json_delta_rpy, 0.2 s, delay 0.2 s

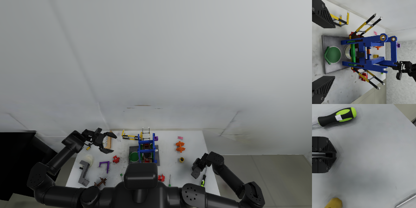R 237 -422 20, 0 1 -100, 70 72 0, 10. L 383 224 216, -3 -82 -57, -100 4 0, 107. Camera -91 -56 1232, 67 -3 -74, -2 -100 2

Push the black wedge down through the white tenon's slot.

{"right": {"position": {"x": 1.2, "y": 2.4, "z": 26.0}, "rotation": {"roll": 0.6, "pitch": 0.4, "yaw": -0.5}, "grip": 0.00}, "left": {"grip": 0.98}}
